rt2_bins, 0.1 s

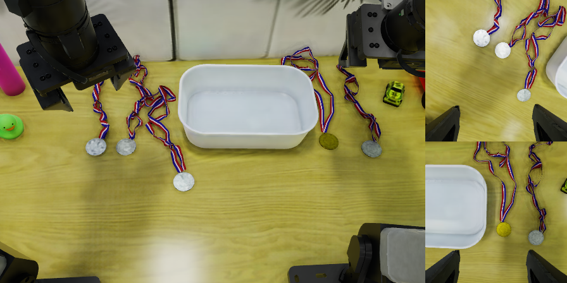R 273 -247 203, 41 5 -91, -2 -100 -7, 53. L 230 128 197, 17 4 -98, 48 -87 5, 60. Camera -86 -3 556, 54 -5 -84, -5 -100 3

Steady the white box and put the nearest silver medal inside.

0 128 130 122 129 129 128 119 125 120 121 127 132 135 94
